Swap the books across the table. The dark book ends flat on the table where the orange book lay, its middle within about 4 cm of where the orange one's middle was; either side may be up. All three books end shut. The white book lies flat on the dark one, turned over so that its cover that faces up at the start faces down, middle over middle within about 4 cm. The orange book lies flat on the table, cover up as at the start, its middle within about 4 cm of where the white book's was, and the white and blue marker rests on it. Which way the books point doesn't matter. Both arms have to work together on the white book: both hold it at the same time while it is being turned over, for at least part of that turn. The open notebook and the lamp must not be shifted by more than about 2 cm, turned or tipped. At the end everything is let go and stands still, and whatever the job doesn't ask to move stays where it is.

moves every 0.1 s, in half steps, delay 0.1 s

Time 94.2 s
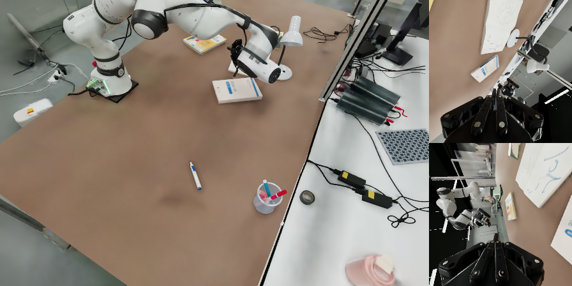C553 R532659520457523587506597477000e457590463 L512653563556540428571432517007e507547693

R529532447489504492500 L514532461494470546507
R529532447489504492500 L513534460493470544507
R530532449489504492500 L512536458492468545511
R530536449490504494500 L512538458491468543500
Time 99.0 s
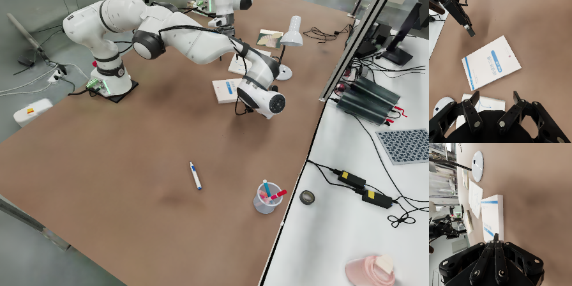C553 R552695470485564575512577437000e459607456 L535689532515591463404524518088e523574660

L518554473490456528500
L516552474490458528500
L511546478493468522500
L509544482495476516500
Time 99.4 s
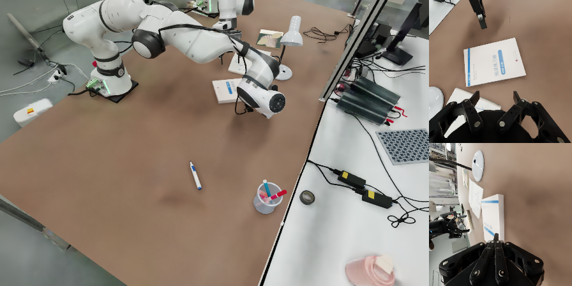C553 R552695470485564575512577437000e459606456 L537693530511591461401511497088e524577658

L505540484497480513500
L503540485497482511500
L503542485497484511500
L505542484497484511500
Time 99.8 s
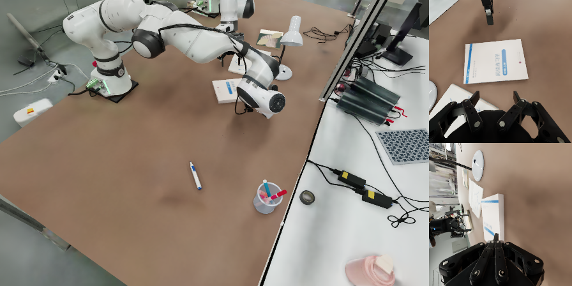C553 R552695470485564575512577437000e459606456 L537696530510591460401505488088e525579657

L506540486498488510500
L506534486499490507500
L506528486500494504500
L504524487500496504500
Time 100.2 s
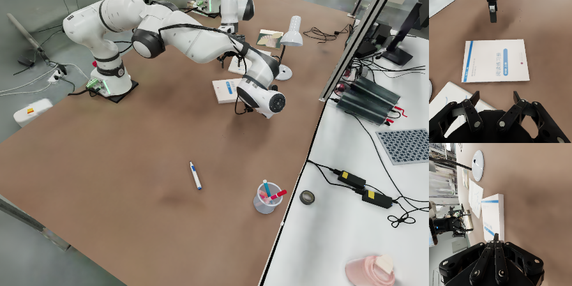C553 R552695470485564575512577437000e459606456 L538698529509591459401502483088e525581656

L503522487
L501524488
L502524490
L501518493
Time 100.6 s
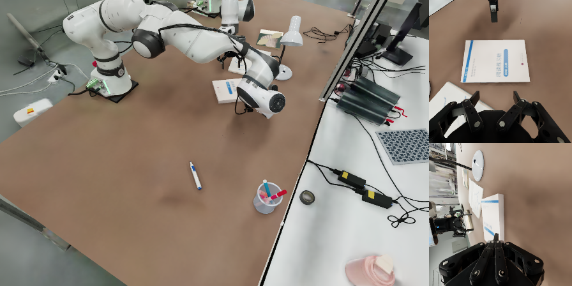C553 R552695470485564575512577437000e459606456 L538699528508591459402501482088e525582655

L502510495
hold
L500494500
L499492503
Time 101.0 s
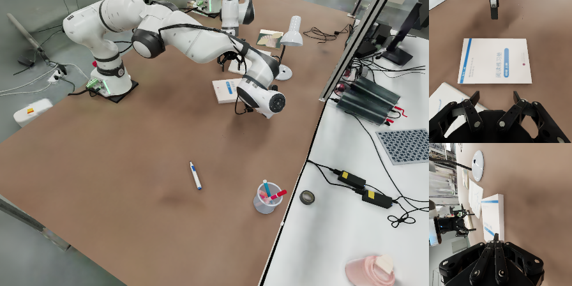C553 R552695470485564575512577437000e459606456 L538702527508591459402500481088e526585654

L498494505
L499496507
L500498509
L500498509
L500498509
L499496507
L499496507
R499520503 L499512507
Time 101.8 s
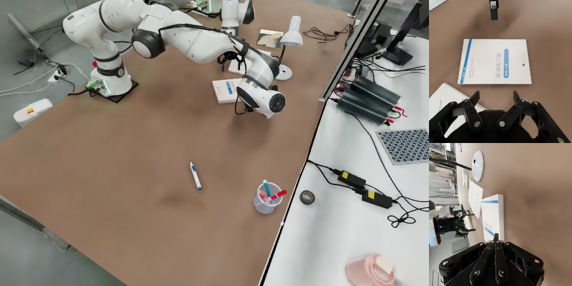C553 R552695470485564575512576437000e459606456 L538701527508591459402500481088e526585654

R498538505 L497530508
R497554508 L497544506
R495564512503500501500 L496552502
R496550509 L497544495
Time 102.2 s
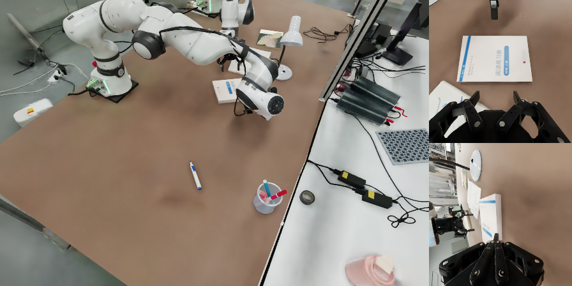C553 R552699470485564575512577437000e459608456 L538704529508592461402500481088e526585654

R498544510 L498540488
R503536510 L501536484
R505524506 L502528481495498498500
R506522511 L504524473494498497500
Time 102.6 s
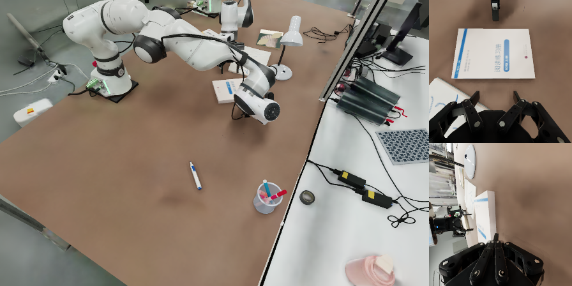C553 R550705471485563576511577438000e459611456 L537708530507592462402500482088e526587653

R505520513 L506522468494498497500
R505516518 L507518461494498497500
R503514523 L505516457494498497500
R500510522 L506514459
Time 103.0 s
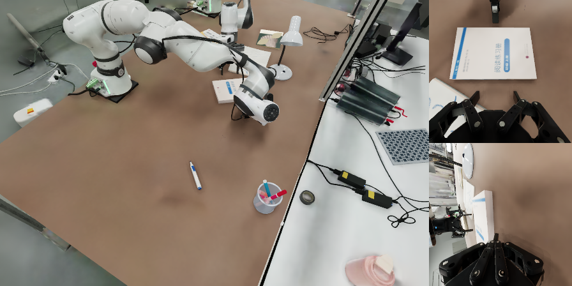C553 R550708472485564576511577437000e460612456 L538709529507592461402500482088e526588652

R499506525 L505514466
R498500526 L504514473
R498496526 L502514478
R498494522 L503514480
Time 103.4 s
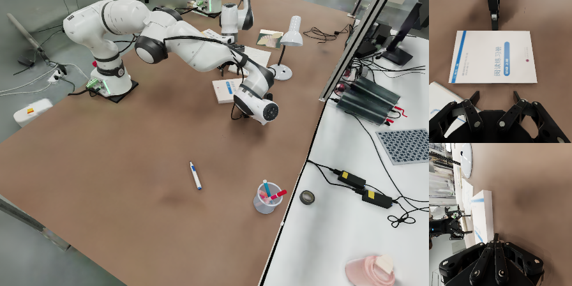C553 R551709474485564576512577437000e460612457 L538710527508591460402500482088e526590652

R495494516 L502514483
R495494512 L500510487
R495494512 L501506493
R497494511
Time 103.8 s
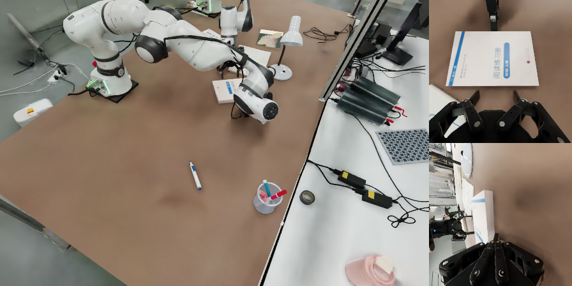C553 R551709475485564576512577437000e460611457 L538711525509591459402501481088e525593650

R497494511 L503496501
R496494509 L504496503
R497494508 L502496504
R500494504 L500498504
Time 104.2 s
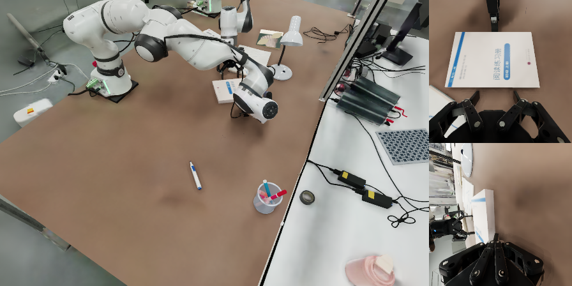C553 R550709476485564576512577437000e460610457 L538712524509591459402501481088e525594650

R501494502 L500498504
L500498504
L500498504
L500498504
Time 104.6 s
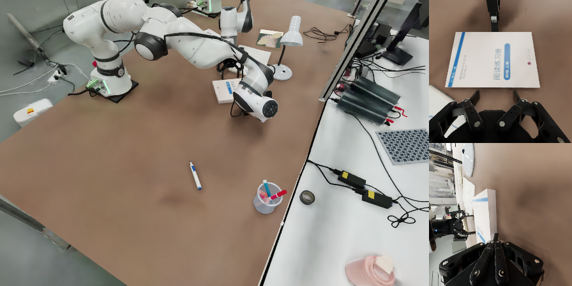C553 R550708477485564576512577437000e460609457 L538712524509591459402501481088e525594650

L500498504
L500498504
L500498504
L500498504
L500498504
L498498505
L498498505
L497498504
R501502502 L499498498
R500502504 L500500491
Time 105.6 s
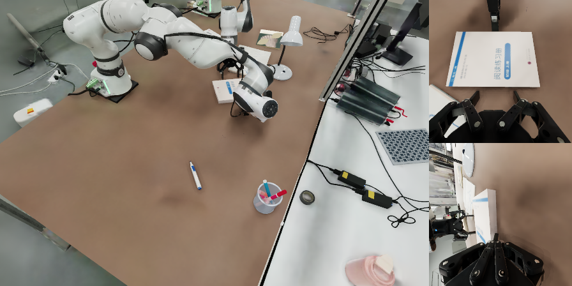C553 R550708477485564576512577437000e460609457 L538711524509591459402501481088e525593650

R499502507 L499500489
R498502510 L501502488
R497502513 L502502486
R497500513 L502502483
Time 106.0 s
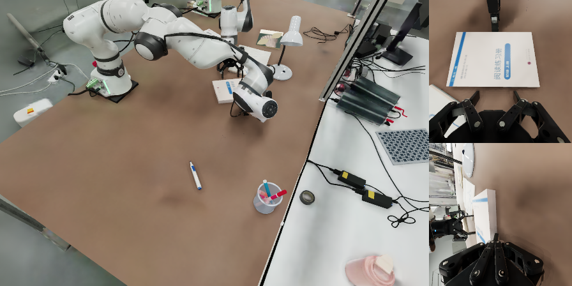C553 R550708477485563576512577438000e460609457 L538711524509591459402501481088e525593650

R498498514 L501502479
R497496515 L501502477
R498494517 L501504477
R498494517 L501506475
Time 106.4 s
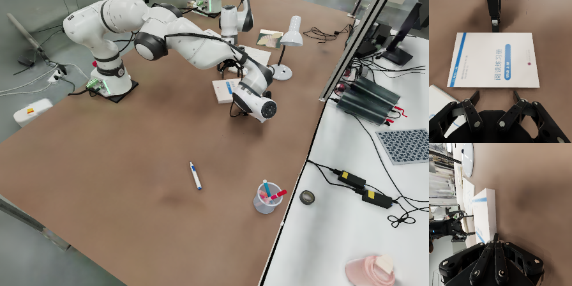C553 R550709478486563576511577438000e460609457 L539710524509591460402501480088e525593650

R498494517 L502508474
R496494518 L502510474
R495494516499502498500 L502510474498504501500
R493494513 L503512476
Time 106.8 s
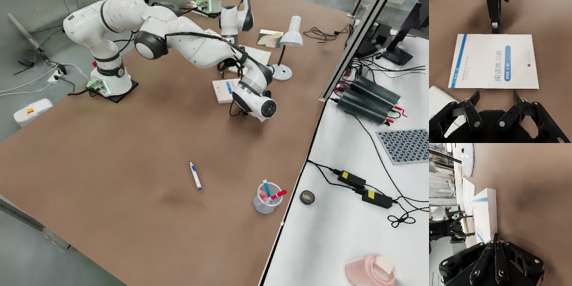C553 R550709479486563576511577438000e460608458 L539710523509591460402501480088e525593650

R489494510500504500500 L504514478498508501500
R485494510500506500500 L504516478500512500500
R482494509501508502500 L504516478500514500500
R479494507501510502500 L504514478499514498500
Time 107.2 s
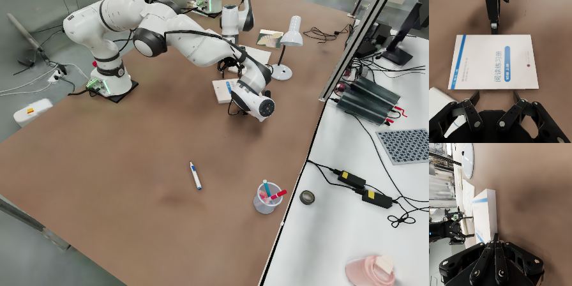C553 R550709479489564576510577437000e459605457 L539710523508591460402501482088e526593650

R476494506501510502500 L506514477497514499500
R474494507501508502500 L507514478497514499500
R474494507500508500500 L504514478497514499500
R474494507500508500500 L506514477497514499500
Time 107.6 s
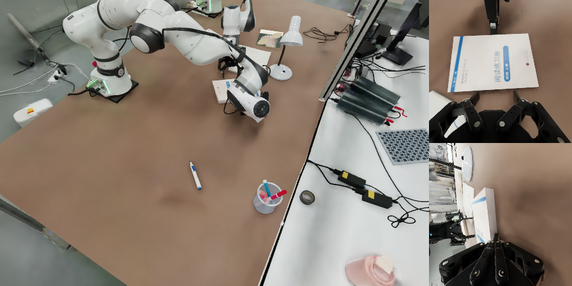C553 R548709479493563577506577437000e458601456 L539710523505591460401500487088e528594651

R476494506500510500500 L506514477497514499500
R476494506500510500500 L506514477497516499500
R476494506500508500500 L507514478497516499500
R477494507500508500500 L509514478497514499500
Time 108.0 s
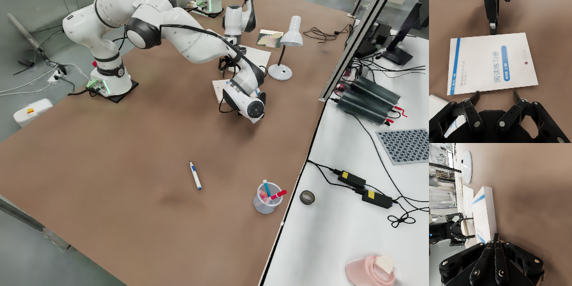C553 R547709478497563577503577437000e456597456 L540710523503591459400500493088e531594651

R481494507 L507514478499510498500
R487494509 L507514478499508498500
R491494509 L504514478498506496500
R494494510 L502514478496506497500
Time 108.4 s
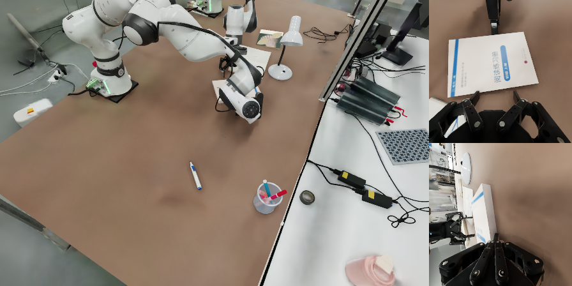C553 R545709478499564577500577436000e454594455 L540710523501591460400500497088e532594651

R497494511 L504512478
R497494511 L505508479
R497494511 L506508481
R497494511 L504508482
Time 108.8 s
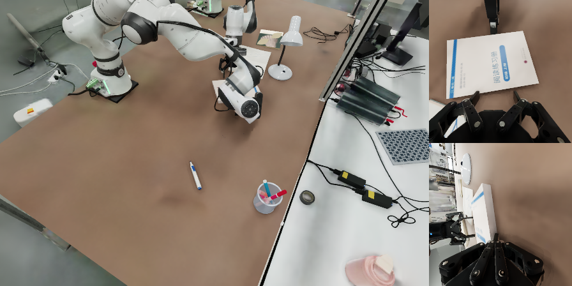C553 R544709478500564577500577436000e454593455 L540710522501592460400500498088e532595651

R497494513 L504508482
R497494511 L504508482
R497494511 L504508482
R497494511 L504508482
R497494511 L504508482
R497494511 L504508482
R498494510 L504508482
R491494505501494502500 L502508490
R484494499501492502500 L500508500
R478494493501490502500 L497506508
R471494488502488504500 L495506516
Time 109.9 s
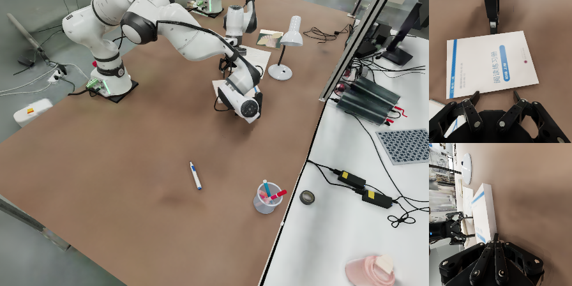C553 R544709478500564577501577436000e454592455 L540710522501592460400501498088e532595651

R466492482502486504500 L492506524
R463494476500486504500 L491506534
R458498470499488503500 L492508536
R456502467497490504500 L490510537
